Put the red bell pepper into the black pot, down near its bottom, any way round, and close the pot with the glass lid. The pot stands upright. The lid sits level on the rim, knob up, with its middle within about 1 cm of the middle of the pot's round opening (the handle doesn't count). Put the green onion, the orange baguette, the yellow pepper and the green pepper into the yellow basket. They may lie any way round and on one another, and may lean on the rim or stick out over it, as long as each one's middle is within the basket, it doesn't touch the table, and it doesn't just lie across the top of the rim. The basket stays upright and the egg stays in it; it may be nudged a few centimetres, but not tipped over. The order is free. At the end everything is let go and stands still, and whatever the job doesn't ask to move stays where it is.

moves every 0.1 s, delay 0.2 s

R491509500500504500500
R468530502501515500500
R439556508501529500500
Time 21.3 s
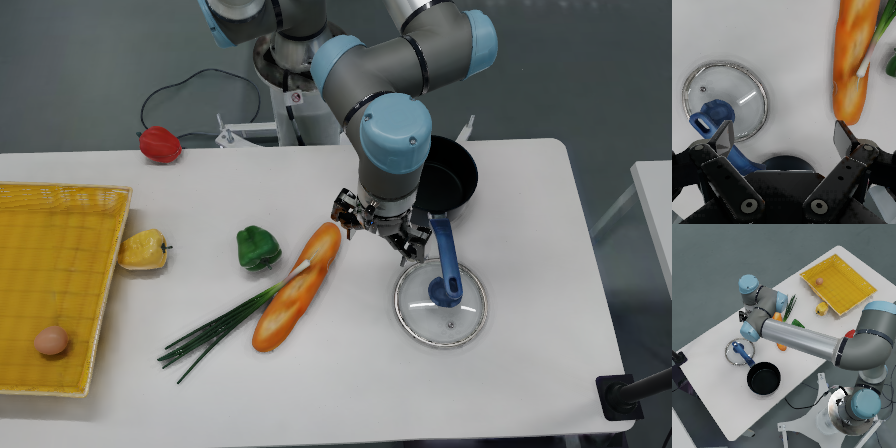C564 R516704338500600498587499451087

R414578517501541500500
R426567516501535500500
R423569523501536500500
R437555522501530500500
R454539518501522500500
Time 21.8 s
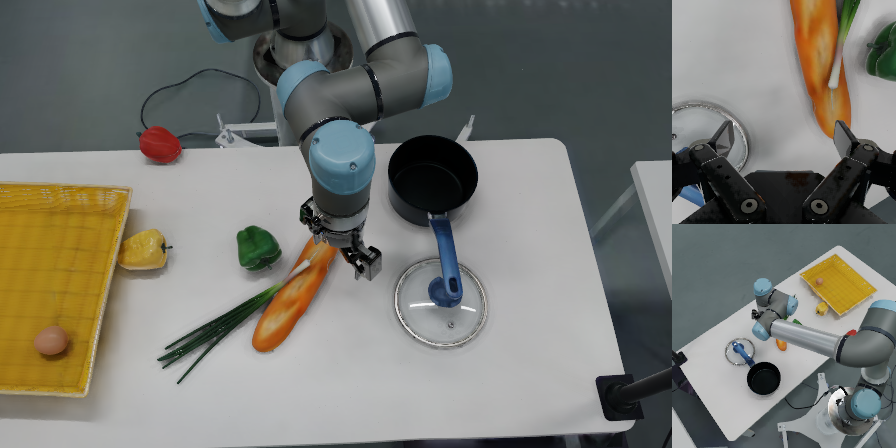C564 R500719340500600499570499429087

R470525512501514500500
R484513507500508500500
R492507504500504500500
R496503502
R498501501
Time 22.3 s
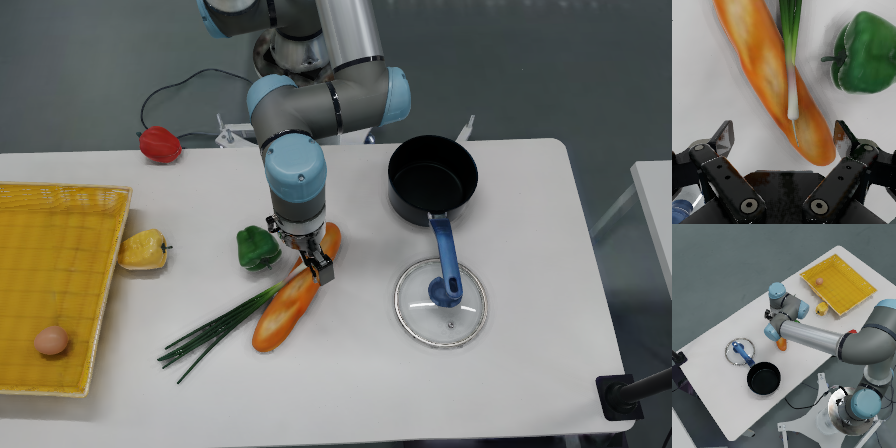C564 R487730345500600500554500416087

hold
hold
hold
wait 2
R500505500500499500460
R500512500500499500460
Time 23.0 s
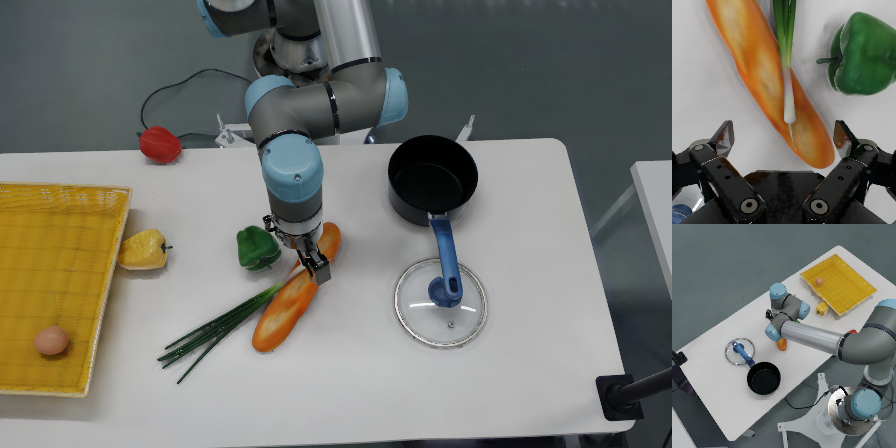C564 R486731346500600500552500415087

R500518500500499500460
R499523500
R499525500500500500464
R499526500500500500480
R499527500500500500494
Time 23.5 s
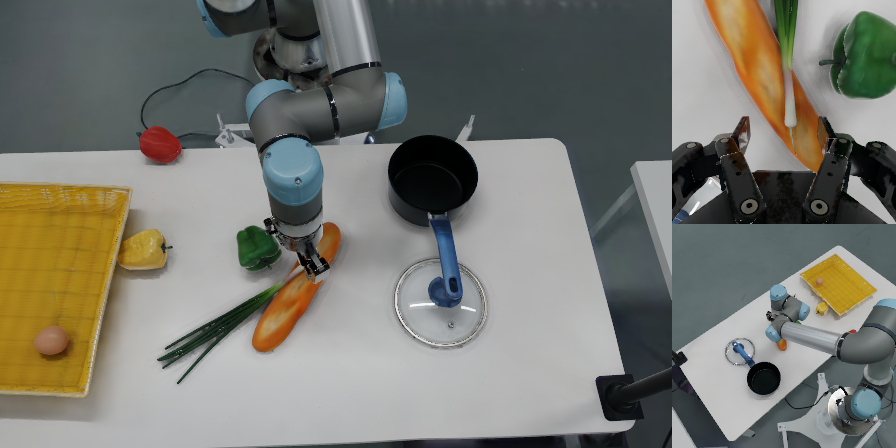C564 R486734346500600500553500415055

R499523500501499500495
R499519500
R499516500
R499512500
R500509501
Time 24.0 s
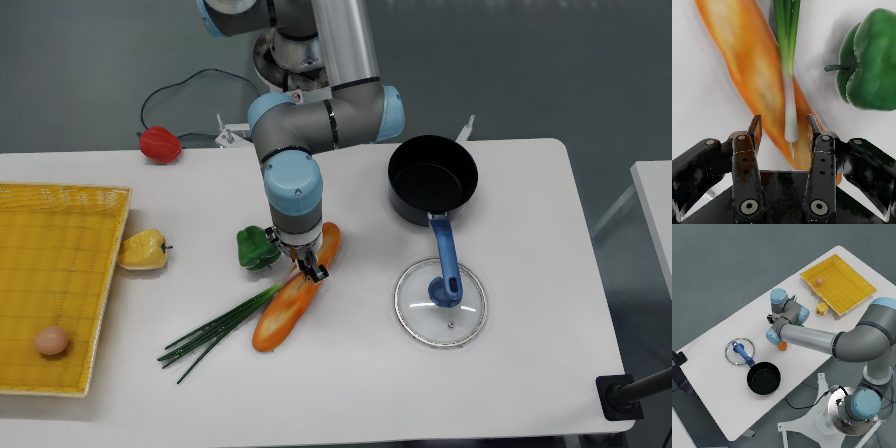C564 R485741345500600500553500415042

R500506501500500500460
R500504501500500500460
R500503501500500500460
R500503500
R500502500500500500468
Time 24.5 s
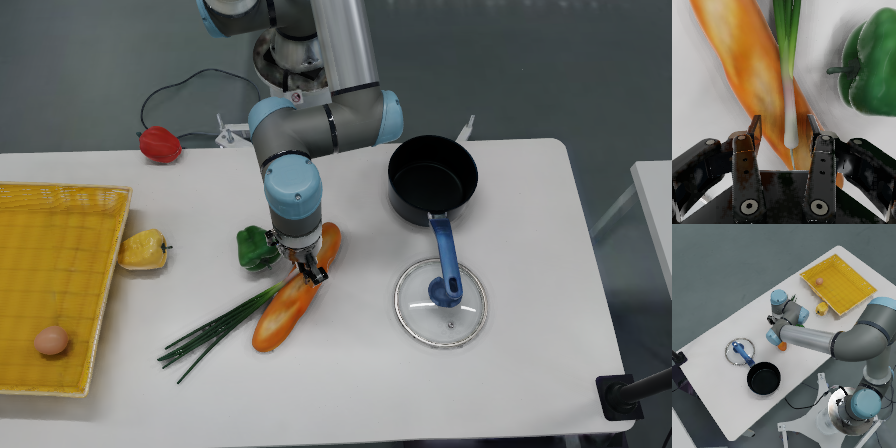C564 R485743345500600500554500416037

R500502500500500500484
R500501500500500500491
R500500500500500500492
R500500500500500500492
hold
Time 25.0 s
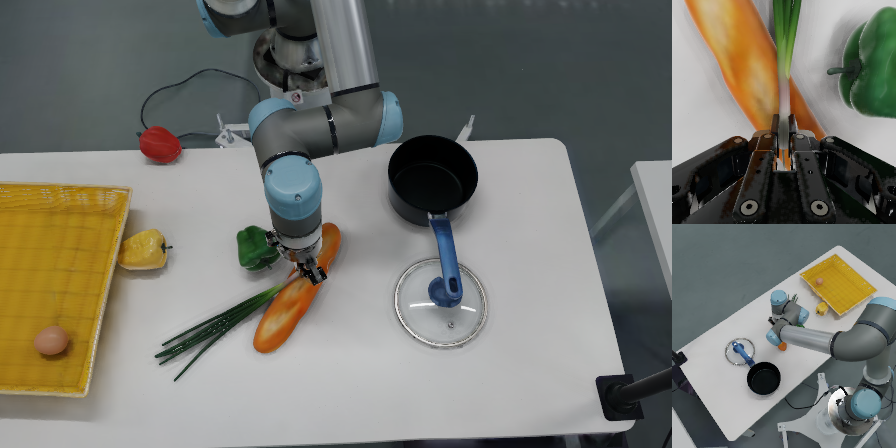C564 R485743346500600500554500416008

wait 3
R500479500
R500459500
R489438502500498500492
R478423503499496500492
R458423507498492501492
R463441506498493501492
R451446508498491501492
R443449510498489501492
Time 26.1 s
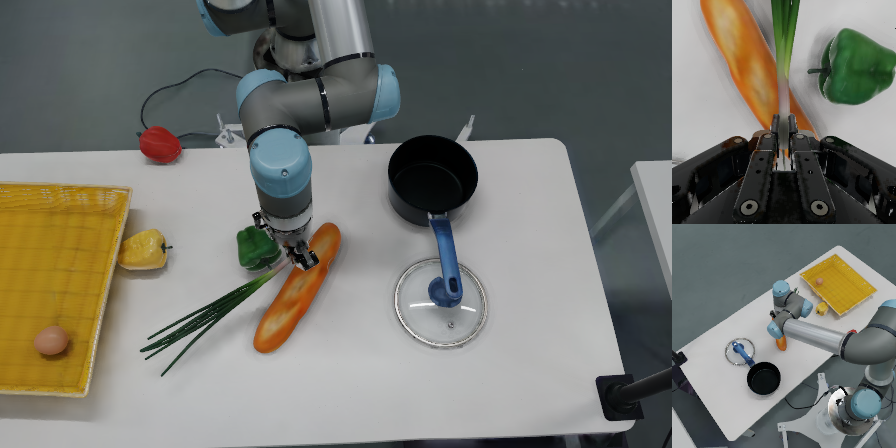C564 R481727347500600500556500417008

R433446511498487501492
R445457509498489501492
R461469507498492501492
R477481504499495501492
R488489502
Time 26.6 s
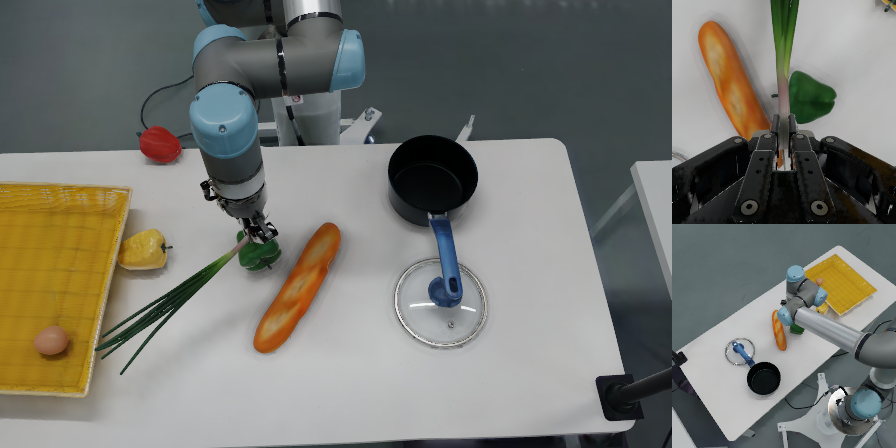C564 R464712350499600498565499424008

R494494500
R497496500
R499497499
R500498499
hold
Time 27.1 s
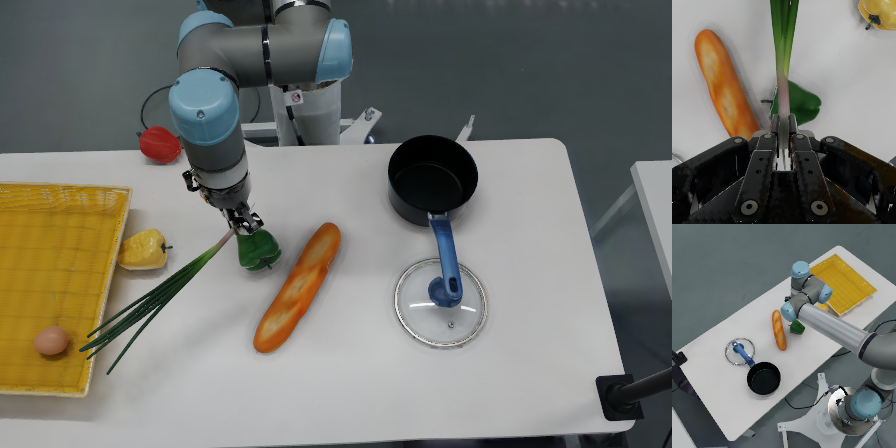C564 R460709350498600498567499426008

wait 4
R498502500
R492503499500499499492
R481505497499496499492
R467508495499493499492
R453511494499490499492
R440514493498488499492
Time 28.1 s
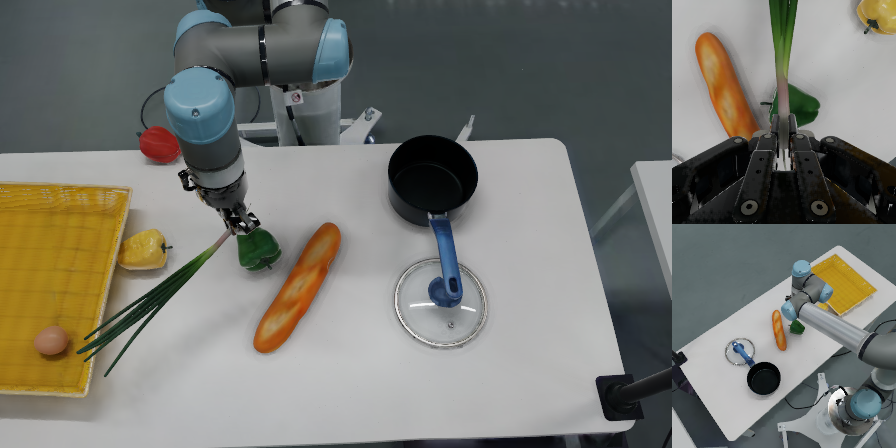C564 R458709350498600497568499427008

R427516494498485500492
R416518496497483500492
R406520500497482500492
R399522504497480500492
R393524510496479501492
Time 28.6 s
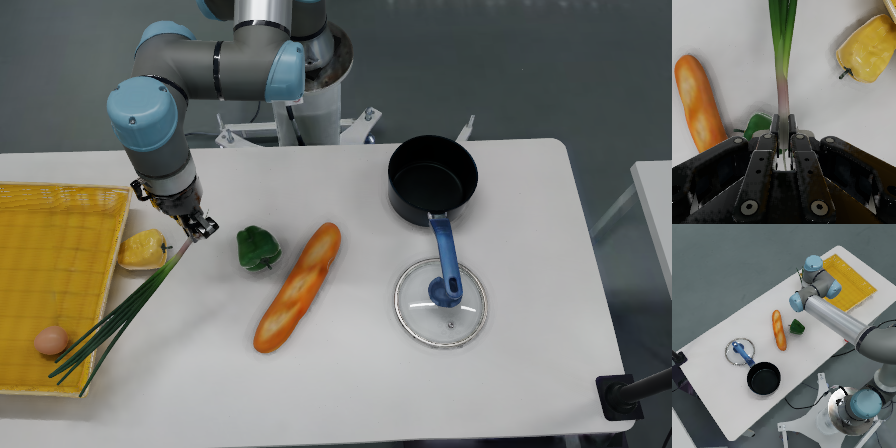C564 R440713348500600495577497437008

R389525515496479502492
R388525521496479502492
R389525526496479503492
R393525531496480503492
R398524534497481503492
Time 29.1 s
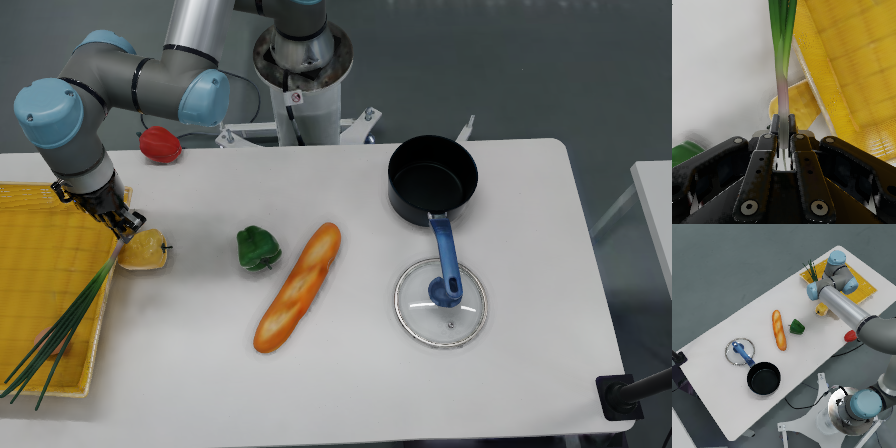C564 R408719351500600491589496455008

R406522536497482504492
R417520536497484504492
R429517533498486503492
R443514528498489503492
R458511521499492502492
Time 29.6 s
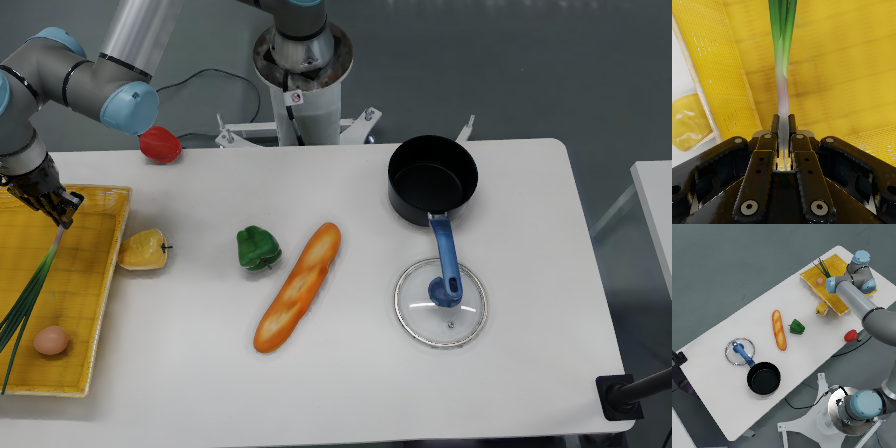C564 R378726361498599487596498473008

R473508514499495501492
R485505509500497501492
R492503505
R496502502
R498501501
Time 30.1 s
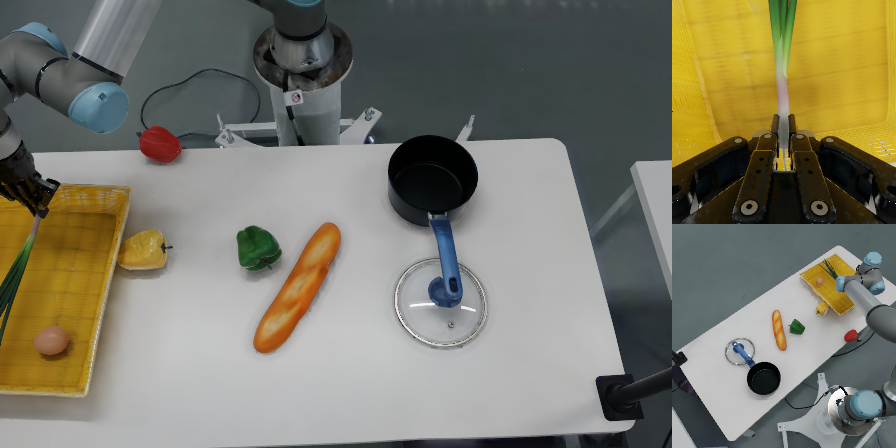C564 R366729367497599486598500481008

R498501501
hold
hold
hold
hold
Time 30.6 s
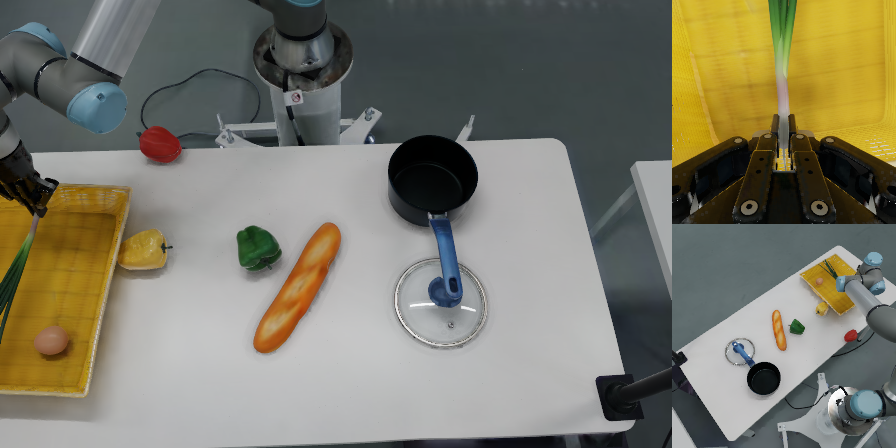C564 R366729368497599486598500481008

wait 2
R501506500
R501512500
R501518500
R501523501
R501525501
R501522500
R501522500
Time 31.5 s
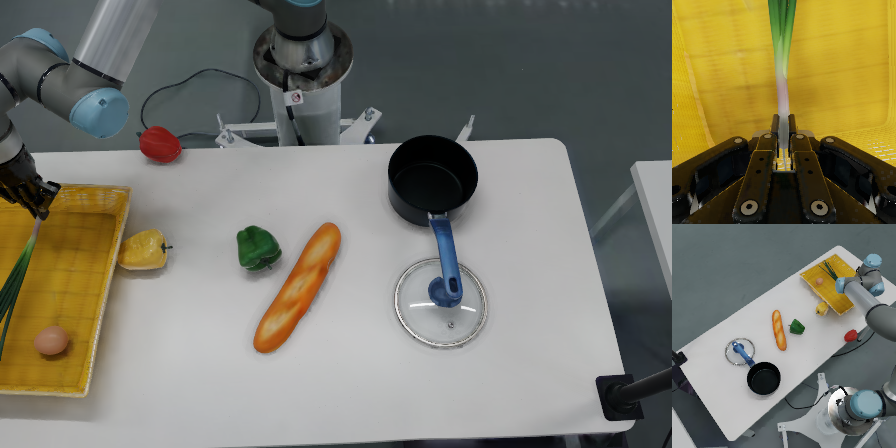C564 R365733368497599486598500481008

R501523500
R501524501
R501525501
R501526501
R501523501
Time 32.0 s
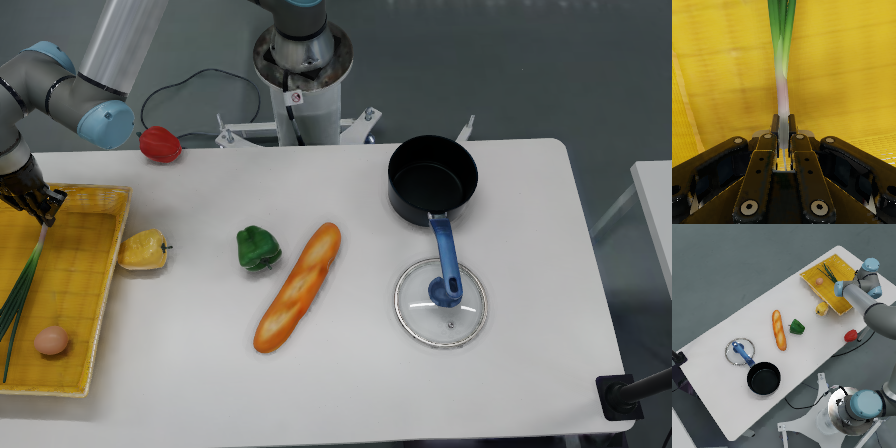C564 R365739368497599486598500481008

R501518501
R501514501
R501509501500500499524
R501506501500500499524
R501504501500500499524
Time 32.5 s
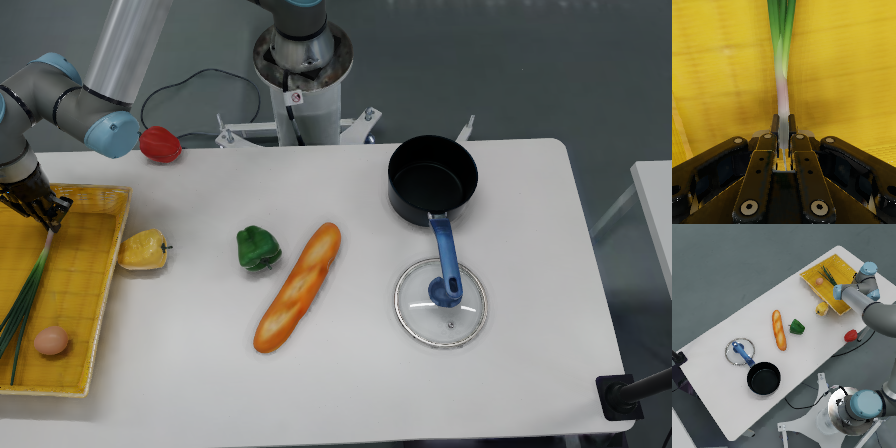C564 R365745368497599486598501481008

R502503501500500500524
R501502501500500500518
R501502501
hold
hold
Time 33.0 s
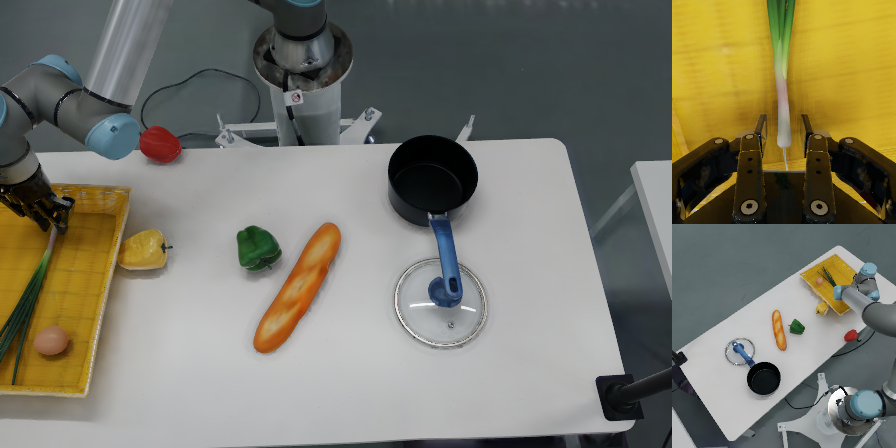C564 R365746368497599486598500481032

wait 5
R501475503
R501451507
R512430503500501500540
R522415499500501500540
R521432497500501500540
R517452497500501500540
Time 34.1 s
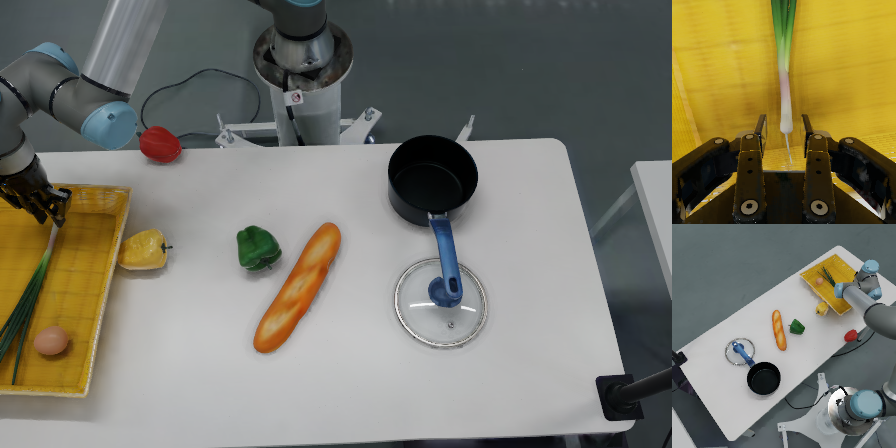C564 R367738369497599486598500481032

R511471498500501500537
R505484499500500500522
R502491499500500500507
R501494499499500500507
R500496499
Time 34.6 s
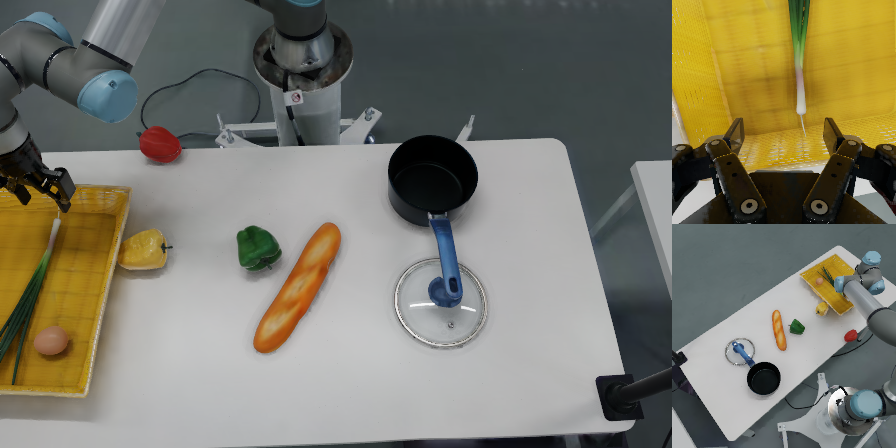C564 R371725368498599487598500480073

R500498499
hold
hold
hold
hold
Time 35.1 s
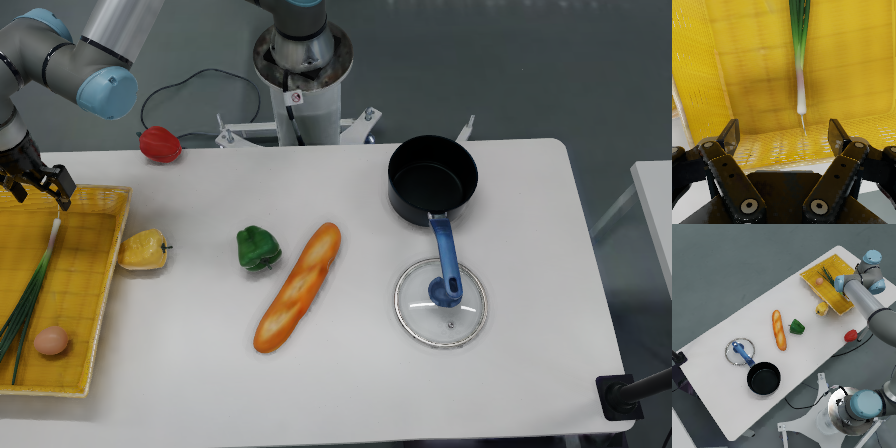C564 R372723368497599486598500480079

R500502501
R500502502
R500502502
hold
hold
hold
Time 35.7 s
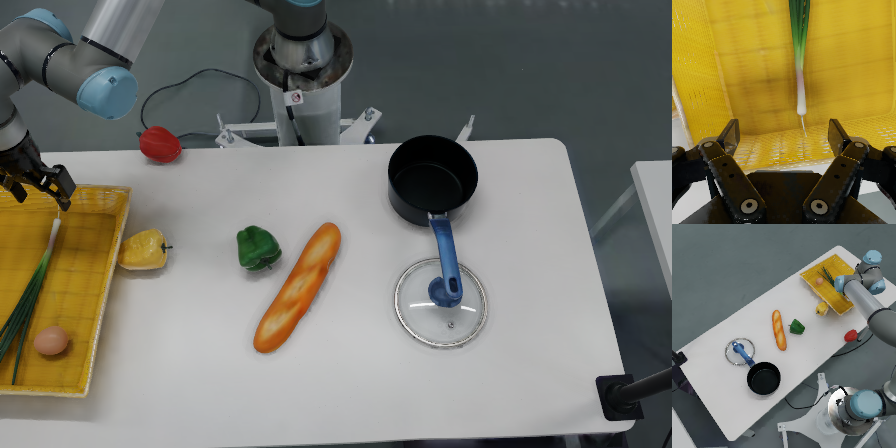C564 R371723368497599486598500480079

hold
R504501496
R517502487501501499500
R538505474502503498500
R563508460503505497500
R589511448503507497500
R613514440504508497500
R594512453503507497500
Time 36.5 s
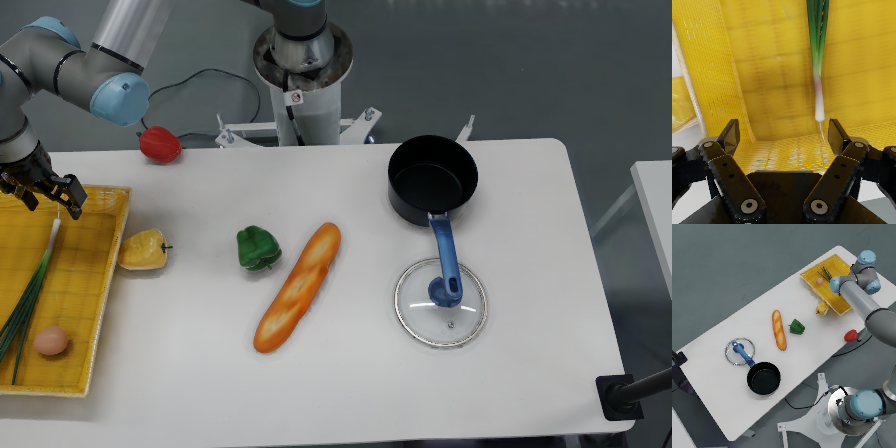C564 R379724363499599487598498478079

R609513452504508497500
R624514455505509497500
R601511465504507498500
R618513467505508499500
R630514472505509499500
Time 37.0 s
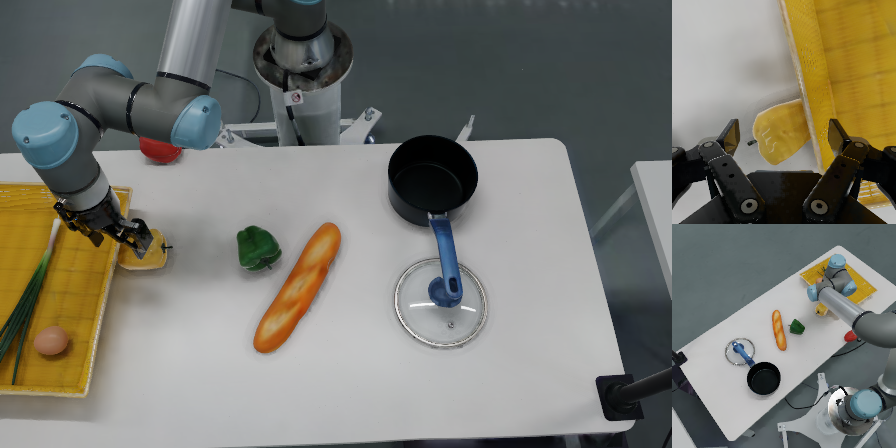C564 R411728347501600491595496470079

R605511480504507500500
R616512484504508500500
R619513491504508501500
R624513496504508501500
R619513501504508501500
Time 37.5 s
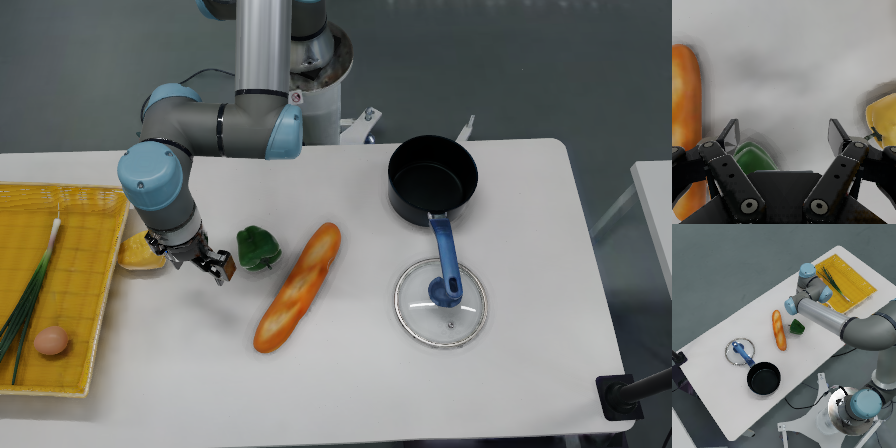C564 R445732338502600496592497462079

R603511504504507501500
R578508505503505501500
R551505505502504501500
R530503503
R516502502
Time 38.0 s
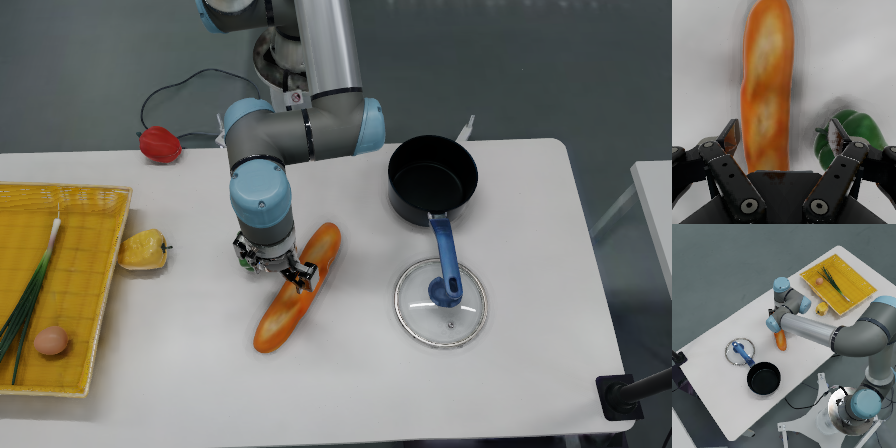C564 R478735338501600499589499455079

R508501501
R504501500
hold
hold
hold
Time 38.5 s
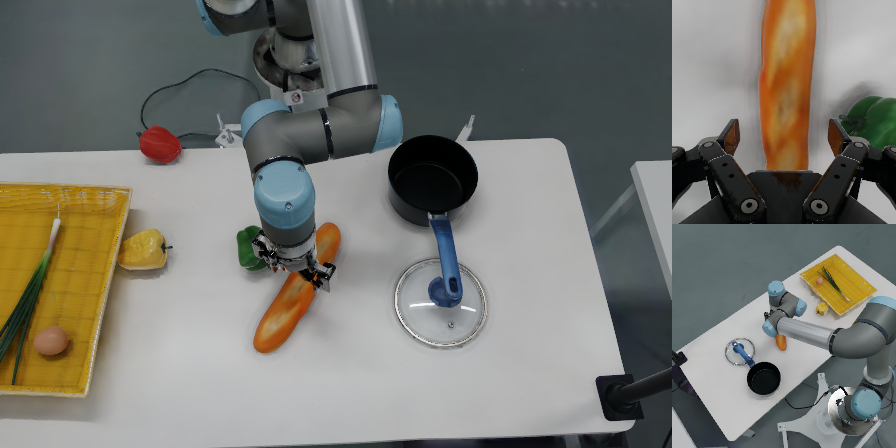C564 R483736338500600500589500454079

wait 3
R499505500
R499511500
R499517500
R499522501
R499524501
R499520501
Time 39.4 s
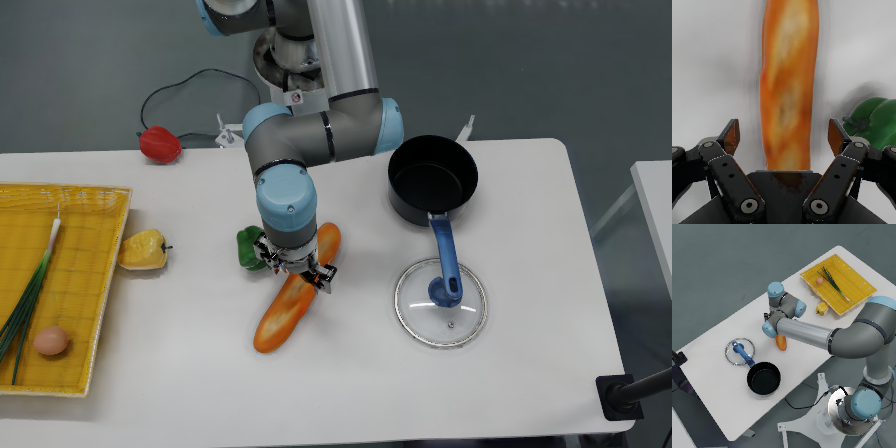C564 R484738338500600500589500453079

R499520500
R499521500
R499523500
R499524500
R499525501
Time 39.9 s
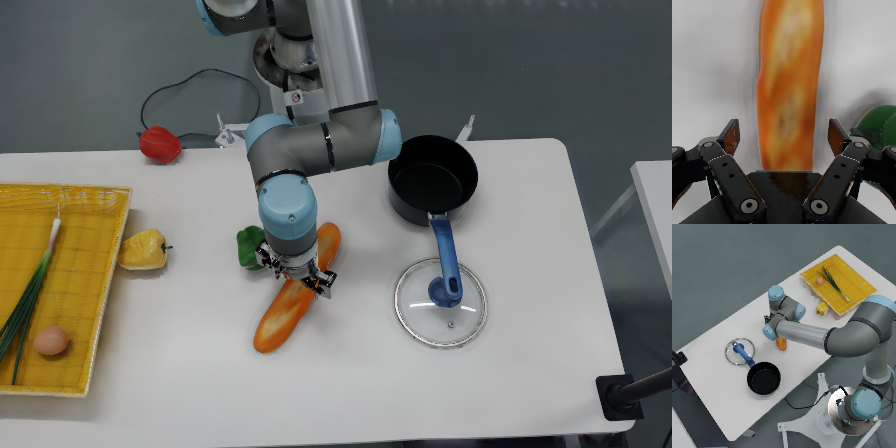C564 R484744338500600500589500454079

R499520501
R499516501
R499512501
R499508501500499500460
R499505501500499500460
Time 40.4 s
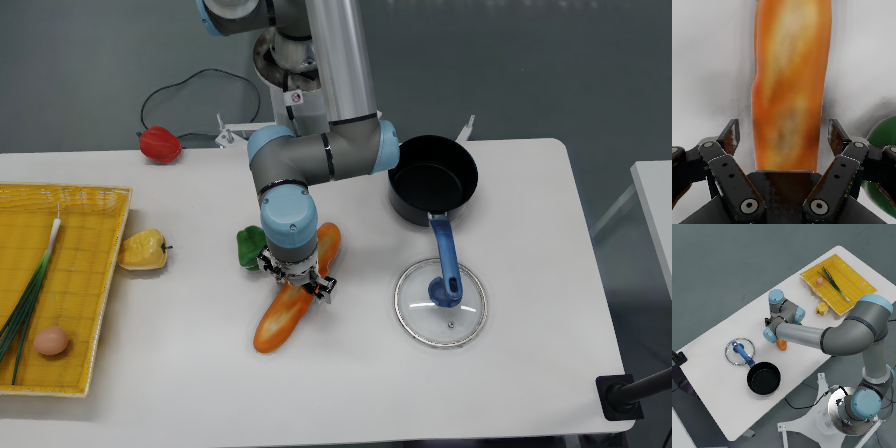C564 R484751338500600500589500454079

R499503500500499500460
hold
R499501500500500500460
R500501500500500500460
R500501500500500500460
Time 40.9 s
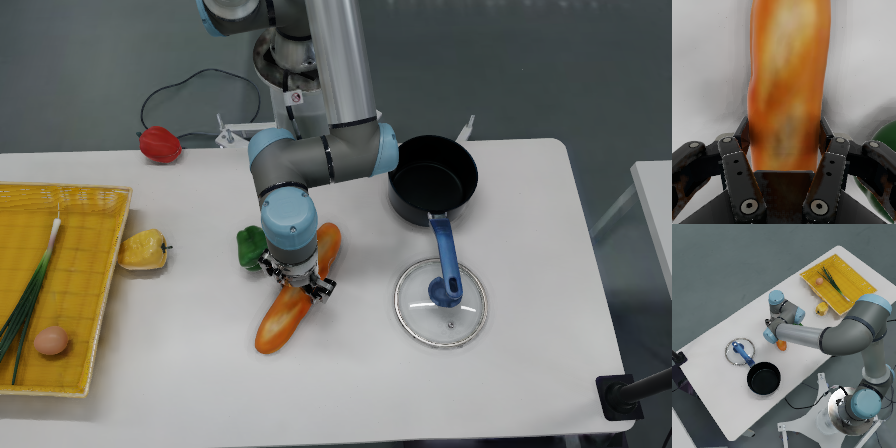C564 R484752338500600500589500454059

R500500501500500500460
R500500501500500500460
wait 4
R500483500
R500467500
R500452499
R501440498
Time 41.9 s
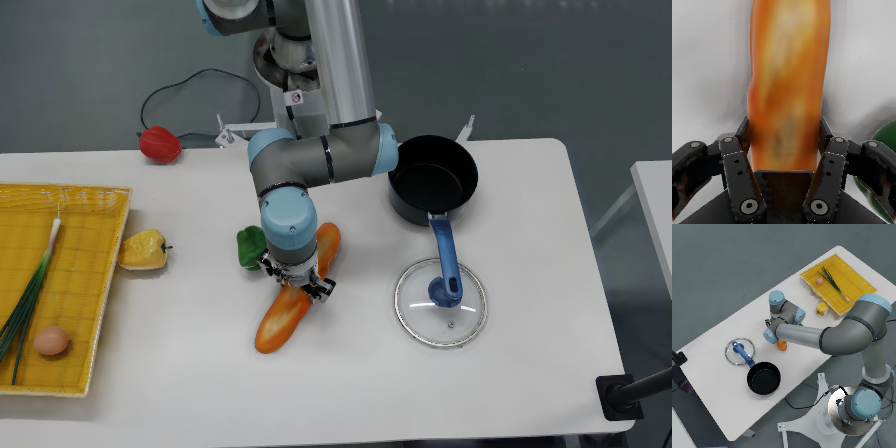C564 R483752339500600501589500454058

R489429498
R478421498499498500490
R458422498499496500490
R462440499499497500490
R451445499499496500490
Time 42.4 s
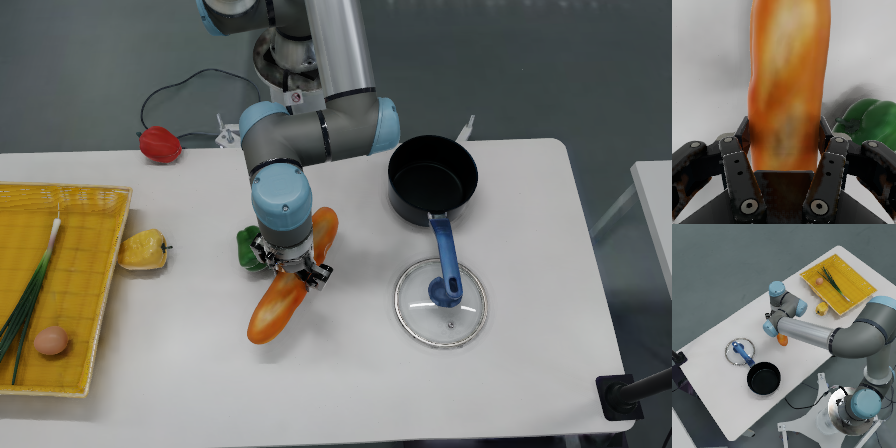C564 R481735339500600501589500455058

R462462499500497500490
R473473499
R484483499
R492490499
R496494499
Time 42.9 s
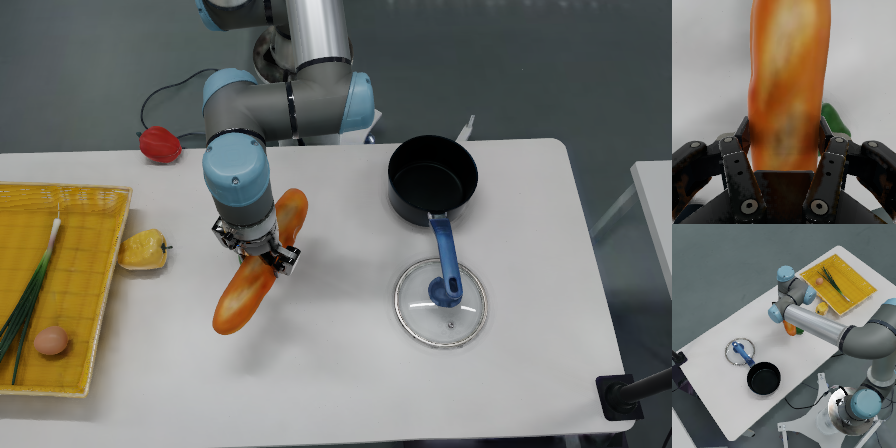C564 R469721339500600501591501458058

R498495499
R499496499
R500497499
hold
hold
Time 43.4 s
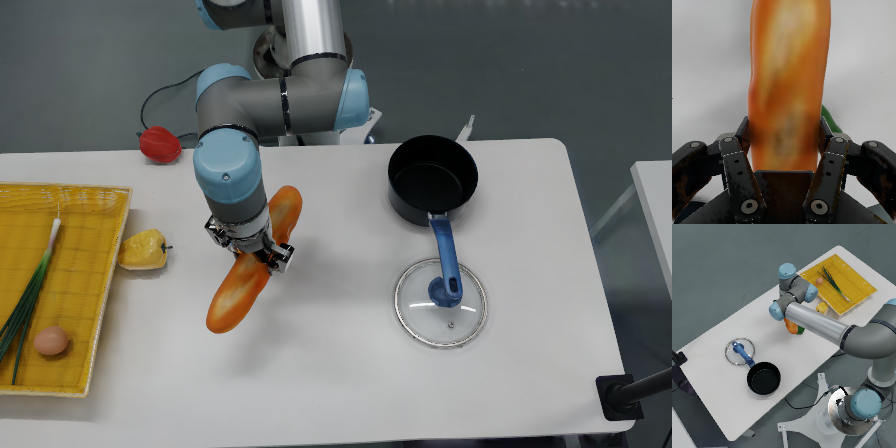C564 R467719339500600501591501458058

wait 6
R497502498
R486502493500498500490
R470503485500496500490
R449503476500494500490
R426505469500492500490
R403507465500490500490
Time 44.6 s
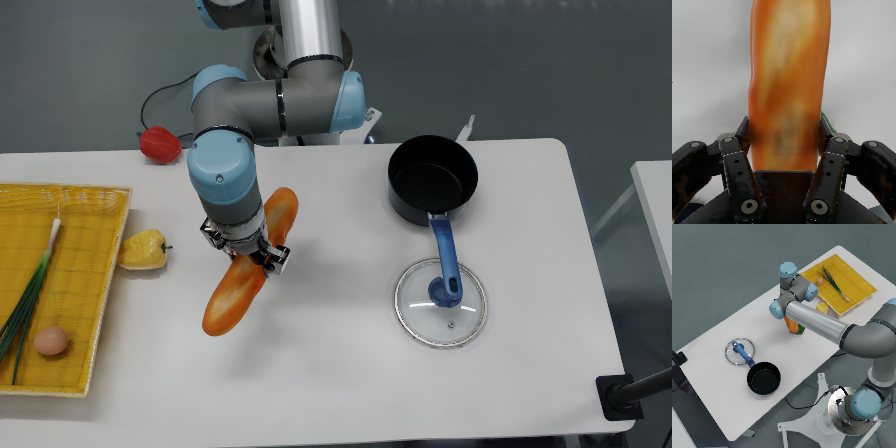C564 R465719337500600500591500459058

R381510464500489500490
R402508473500491500490
R388511477500490500490
R375514483500489500490
R398512489500491500490
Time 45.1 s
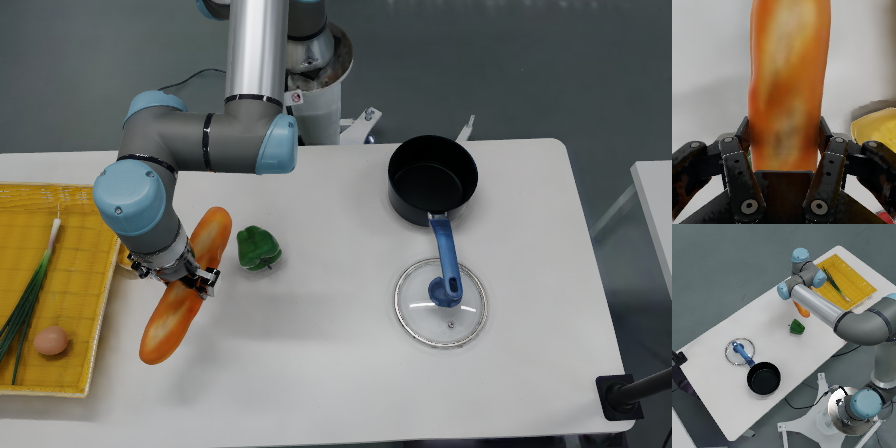C564 R437720327500600500595500468058

R381515494500490500490
R368518502500489500490
R392515504501491500490
R380519512501490500490
R374521521501489500490
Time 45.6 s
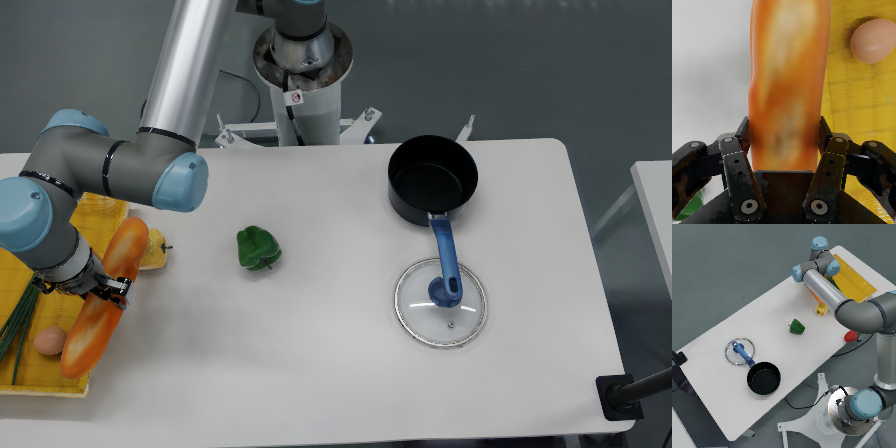C564 R403724324500600500598500479058

R399518519500491500490
R393519526500491500490
R395520531500491500490
R398520535500492500490
R408519535500492499490
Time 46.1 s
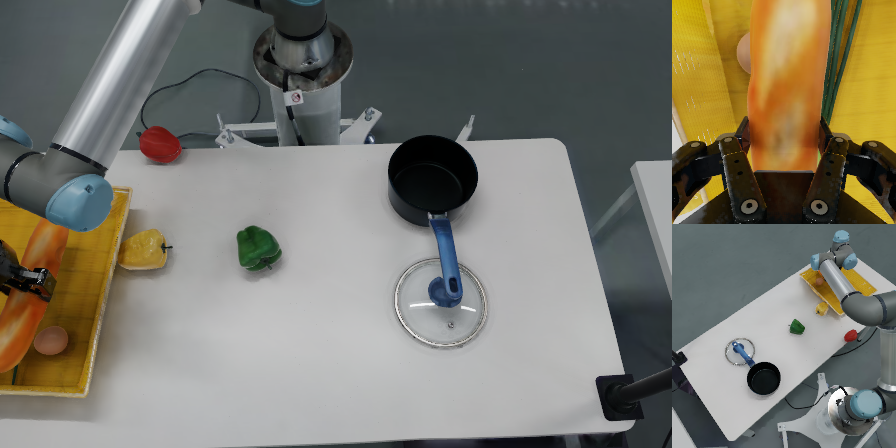C564 R369730329500600500599500489058

R429515529500494499490
R453511520500496499490
R473507512
R486504507
R493502504
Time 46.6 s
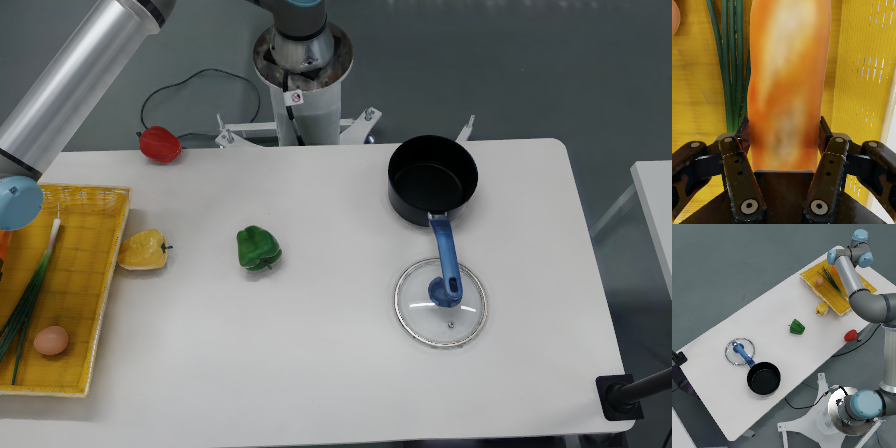C564 R345734338500600500600500496058

R497502502
R498501501
hold
hold
hold
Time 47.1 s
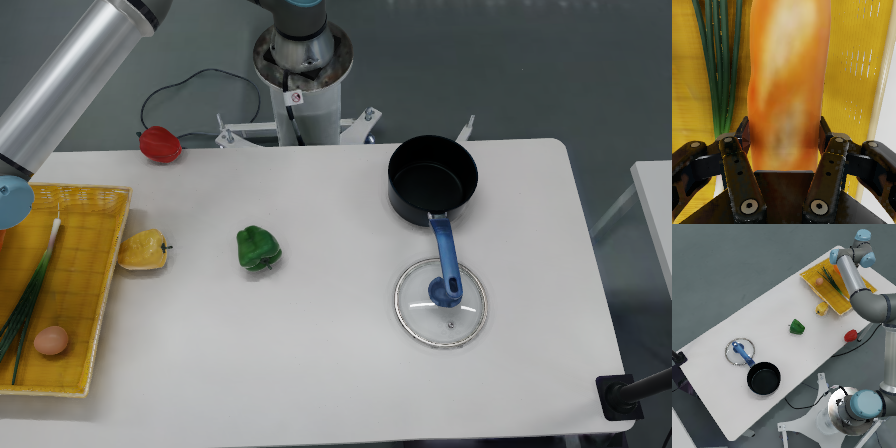C564 R342735339500600500600500497058

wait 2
R501506500
R501512500
R501518500
R501523500
R501521500
R501522500
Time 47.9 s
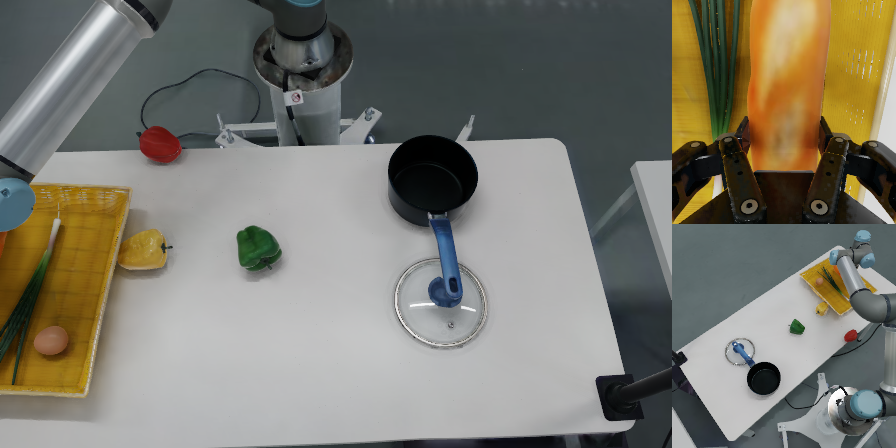C564 R342737339500600500600500496058

R501522500
R501524500
R501525500
R501522500
R501518501
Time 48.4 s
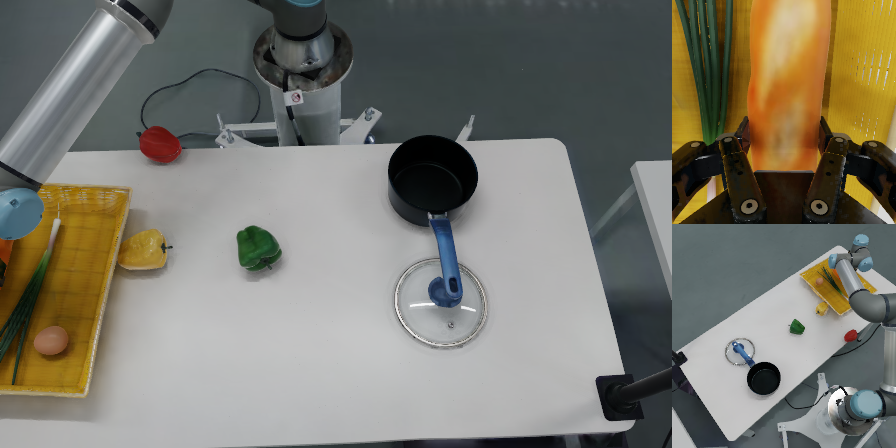C564 R342743339500600500600500496058

R500513501
R500509501501500500519
R500506500501500500519
R500504500501500500519
R500502500500500501519
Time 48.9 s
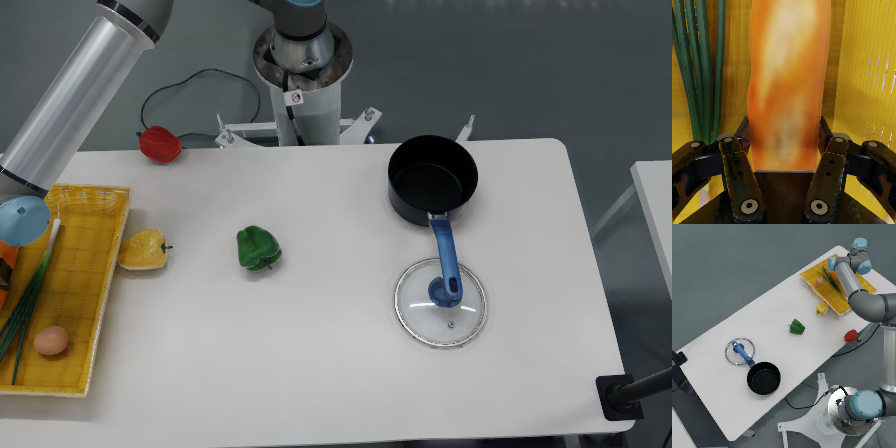C564 R342748339500600500600500496058

R500501500500500501519
hold
hold
hold
hold
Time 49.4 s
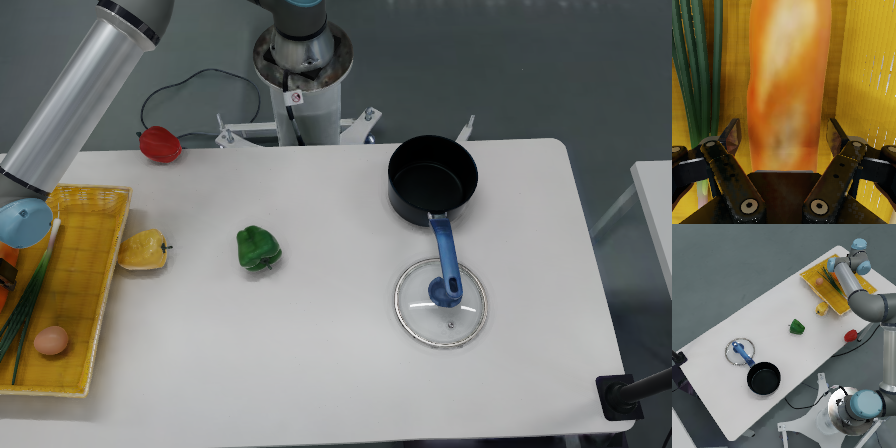C564 R342749339500600500600500496077

R500498500
hold
hold
hold
R500475500
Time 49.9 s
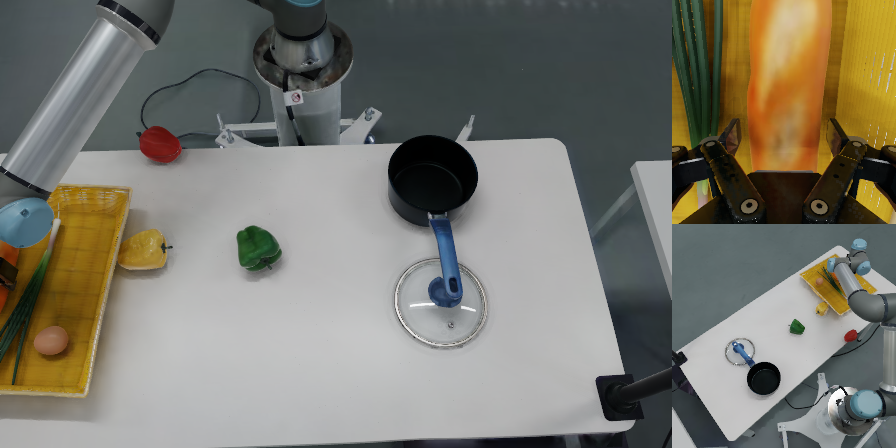C564 R342749339500600500600500496077

R500451500
R511431502500499499511
R522417503500498500511
R522434503500498500511
R518454503500498500511
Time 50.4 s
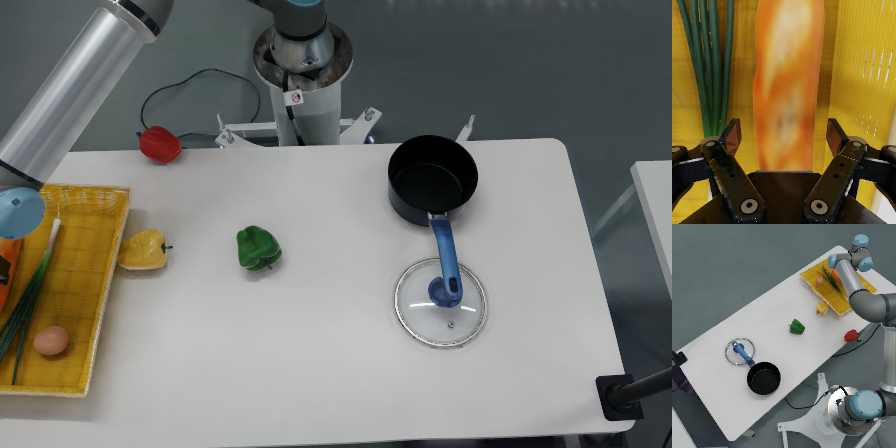C564 R343740340500600500600500497077

R511474502500499500505
R506488502
R503495501
R501498501
hold
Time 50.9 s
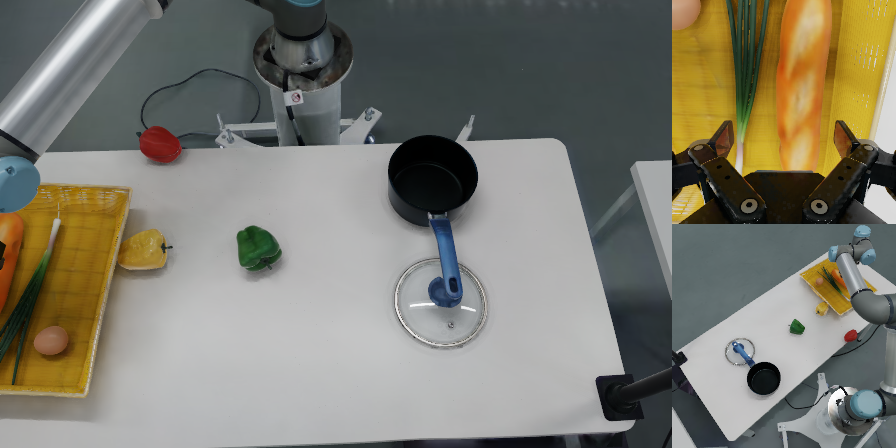C564 R347726340500600500600500498088

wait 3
R506501498
R522500493500498500500
R548499486500496500500
R579496480500494500500
R610496478500491500500
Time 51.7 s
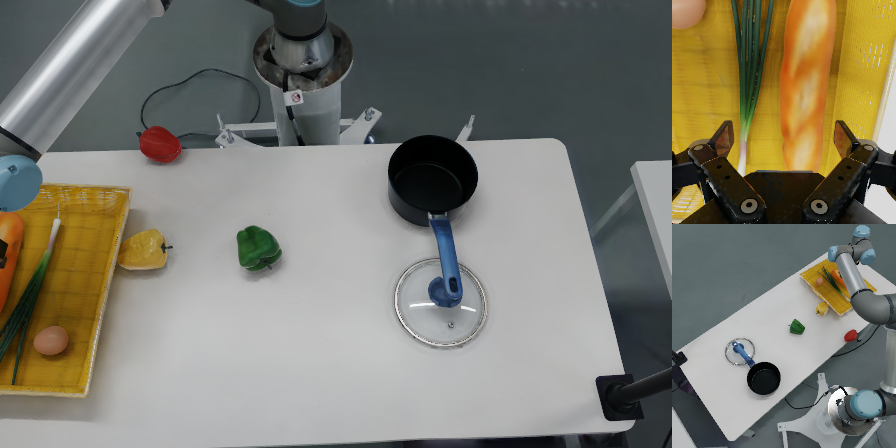C564 R350726340500600501600500499088

R637496482500489500500
R613497488499491500500
R627499496499490500500
R639502508499489500500
R612502509500491500500
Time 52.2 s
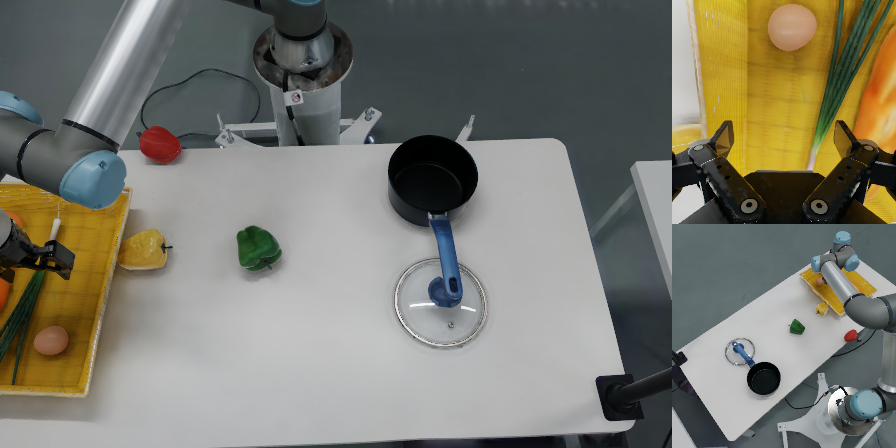C564 R381725334500600500600500507088

R625505521500490500500
R631508534500489500500
R604507530500491500500
R609510542500490500500
R607512551500490500500
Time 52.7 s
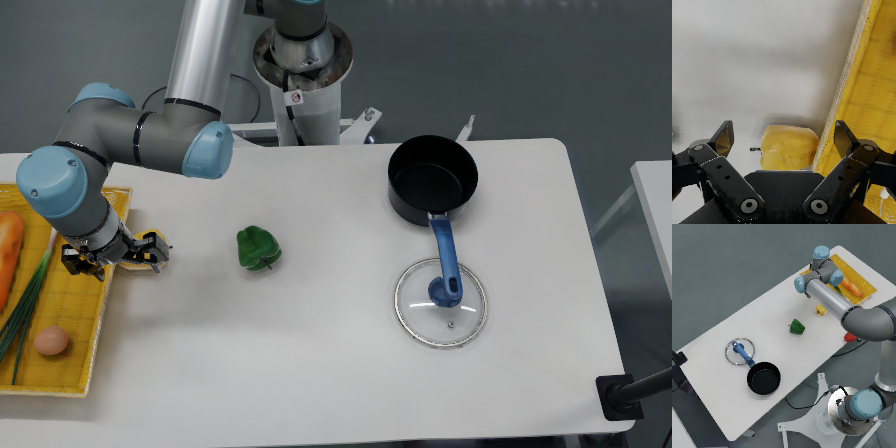C564 R418725337500600500598500518088

R606515559500489500500
R597516562500490500500
R580515557500491500500
R558512546500493500500
R537508531500496500500
